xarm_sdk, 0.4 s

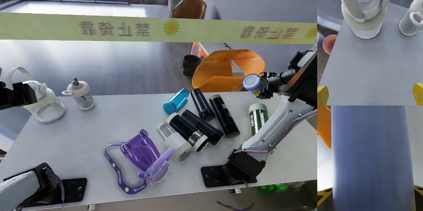R 376 -604 100, 48 11 -87, -85 31 -43, 73. L 186 381 238, 47 19 -86, 35 -94 -1, 93. Camera -95 -5 542, 64 -10 -76, -10 -99 5
right.set_servo_cartesian([375.8, -603.6, 100.1, -153.7, 14.0, -103.0])
right.set_gripper_position(659)
left.set_servo_cartesian([186.4, 381.4, 238.2, -179.1, -30.5, 20.3])
left.set_gripper_position(840)

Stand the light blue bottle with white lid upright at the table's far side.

right.set_servo_cartesian([392.9, -618.2, 130.1, -150.3, 33.4, -115.1])
right.set_gripper_position(287)
left.set_servo_cartesian([185.0, 377.3, 235.8, -180.2, -29.2, 20.3])
left.set_gripper_position(843)
